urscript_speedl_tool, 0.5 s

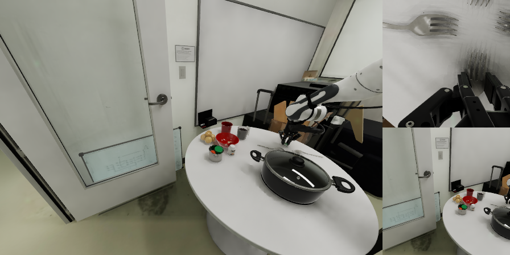R 686 514 747, -1 100 -1, -97 -1 24, 24. Camera 537, 1 47 88, 100 -1 0

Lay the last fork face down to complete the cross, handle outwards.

speedl(in_tool([-0.001, 0.001, 0.010, -0.01, 0.00, 0.00]), a=5)
rq_move(242)
